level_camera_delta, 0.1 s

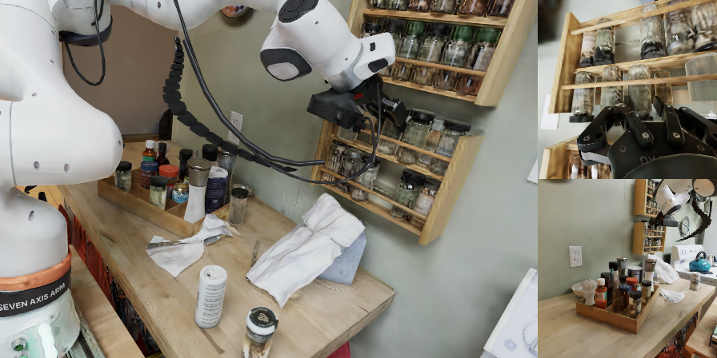R 298 118 738, 77 52 37, -44 0 90, 52. Camera 520, 7 37 92, 98 -18 0

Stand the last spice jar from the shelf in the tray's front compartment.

R500500500500500500460
